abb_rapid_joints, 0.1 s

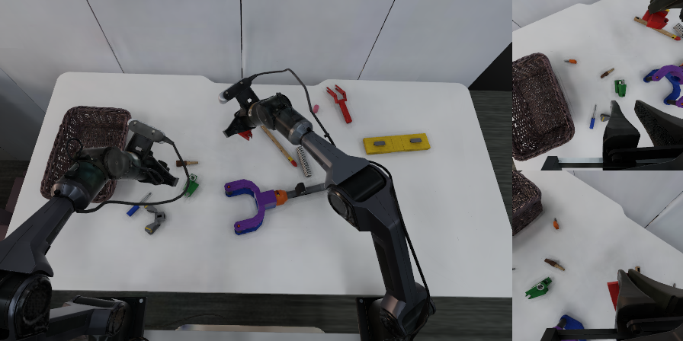R joints 33 136 -116 -1 39 -7, 503 32 123, 44 35 -83, 64 -76 2, 9. L joints -8 84 -50 -13 36 27, 326 229 173, 38 -18 -90, -43 -90 0, 33. Camera -9 15 903, 41 -3 -91, -1 -100 3
T_ROB_R: MoveAbsJ [33.4,136.2,-115.8,-0.9,38.7,-7.2], vmax, fine, tool0;
T_ROB_R: g_MoveTo 9.3;
T_ROB_L: MoveAbsJ [-8.2,84.2,-49.7,-13.4,35.7,27.1], vmax, fine, tool0;
T_ROB_L: g_MoveTo 32.9;

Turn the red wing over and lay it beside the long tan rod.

T_ROB_R: MoveAbsJ [39.1,144.5,-121.3,-12.0,36.2,-12.1], vmax, fine, tool0;
T_ROB_R: g_MoveTo 0.0;
T_ROB_L: g_MoveTo 33.1;
